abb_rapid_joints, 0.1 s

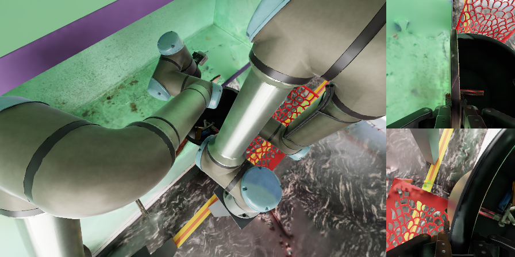R joints 13 -73 153 -169 -85 -14, 220 -470 -86, 10 5 -99, 88 47 11, 21. L joints 32 -54 87 -141 -106 -160, 446 -371 73, -9 -39 -92, -98 -15 16, 13. Camera 49 -32 745, 35 -26 -90, -59 -81 0
T_ROB_R: MoveAbsJ [13.3,-72.6,152.9,-169.3,-84.5,-14.3], vmax, fine, tool0;
T_ROB_R: g_MoveTo 21.0;
T_ROB_L: MoveAbsJ [32.2,-53.8,87.2,-140.9,-106.3,-160.3], vmax, fine, tool0;
T_ROB_L: g_MoveTo 13.1;

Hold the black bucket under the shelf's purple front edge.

T_ROB_R: MoveAbsJ [12.9,-72.6,152.9,-169.3,-84.5,-14.6], vmax, fine, tool0;
T_ROB_R: g_MoveTo 0.2;
T_ROB_L: MoveAbsJ [32.2,-53.9,87.3,-141.0,-106.3,-160.2], vmax, fine, tool0;
T_ROB_L: g_MoveTo 0.3;
